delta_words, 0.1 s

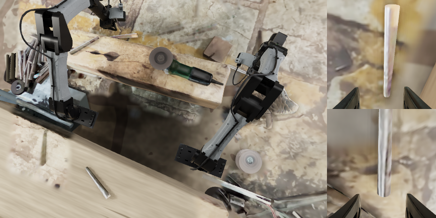R 340 944 293, 7 100 3, 43 -5 90, 45. L -357 926 562, 19 98 1, 7 0 -100, 44. Camera 872, -10 99 12, 99 10 0

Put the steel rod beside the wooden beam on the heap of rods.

R right 0 close 1 L right 8 down 13 near 8 tipnear 1 cw 3 tipright 1 open 1
